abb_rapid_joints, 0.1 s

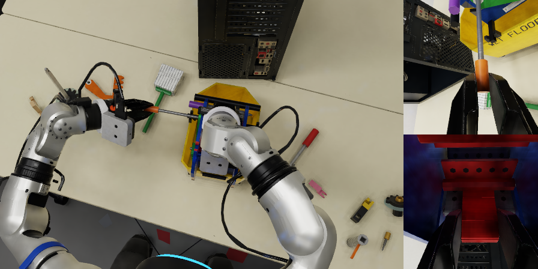R joints -118 -33 96 26 -16 -33 58, 378 18 191, 54 5 -84, -11 99 -1, 32. L joints -39 62 -17 20 -14 -28 -56, 356 169 159, 56 -70 -45, -67 -7 -73, 12. Camera 81 -28 942, 31 10 -95, 30 -96 0
T_ROB_R: MoveAbsJ [-117.6,-32.9,95.8,26.1,-15.8,-32.9,58.4], vmax, fine, tool0;
T_ROB_R: g_MoveTo 31.8;
T_ROB_L: MoveAbsJ [-39.0,62.4,-16.9,20.5,-13.9,-27.6,-56.2], vmax, fine, tool0;
T_ROB_L: g_MoveTo 11.7;

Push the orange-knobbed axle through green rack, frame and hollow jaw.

T_ROB_R: g_MoveTo 0.0;
T_ROB_L: MoveAbsJ [-39.0,62.1,-17.3,18.9,-13.5,-26.3,-55.4], vmax, fine, tool0;
T_ROB_L: g_MoveTo 0.0;
